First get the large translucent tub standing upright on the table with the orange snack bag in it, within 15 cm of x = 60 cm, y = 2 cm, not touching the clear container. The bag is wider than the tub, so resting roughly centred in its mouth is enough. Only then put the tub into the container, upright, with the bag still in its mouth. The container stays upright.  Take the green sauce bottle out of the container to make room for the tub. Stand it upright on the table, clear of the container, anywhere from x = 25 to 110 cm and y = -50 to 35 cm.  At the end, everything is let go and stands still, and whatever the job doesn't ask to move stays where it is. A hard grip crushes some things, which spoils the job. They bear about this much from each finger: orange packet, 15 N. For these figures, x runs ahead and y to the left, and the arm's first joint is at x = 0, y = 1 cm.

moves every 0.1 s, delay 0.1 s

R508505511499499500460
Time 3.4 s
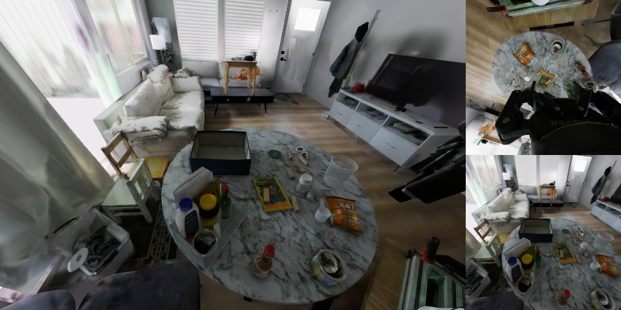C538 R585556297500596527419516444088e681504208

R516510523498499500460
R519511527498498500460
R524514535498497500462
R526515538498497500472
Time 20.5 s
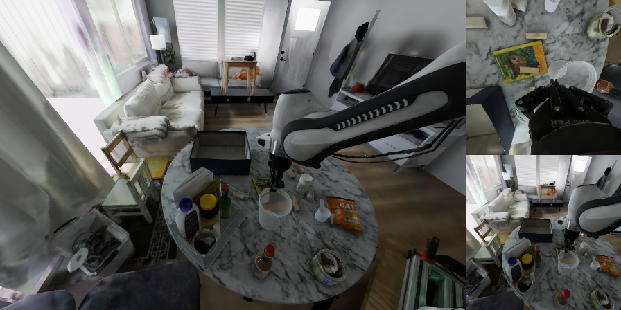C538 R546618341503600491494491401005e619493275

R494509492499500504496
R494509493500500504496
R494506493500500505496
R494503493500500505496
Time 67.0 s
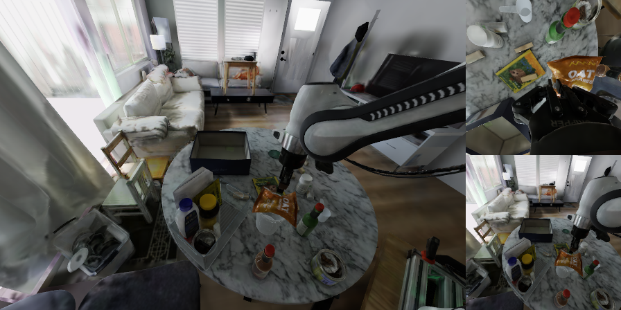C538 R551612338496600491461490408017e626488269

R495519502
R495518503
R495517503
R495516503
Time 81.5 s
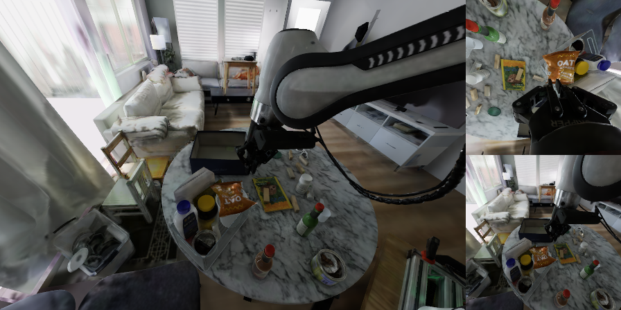C538 R521590337489599496405488471016e619490268

R505501500
R503501500
R502500499
hold
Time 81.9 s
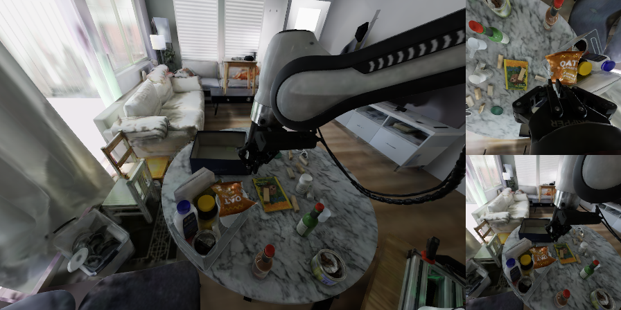C538 R522590337491600497405491471016e619490268

hold
hold
hold
hold
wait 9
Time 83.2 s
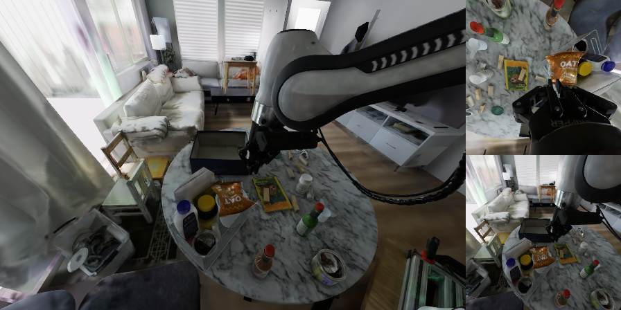C538 R523590337491600497405490471016e620490268

done
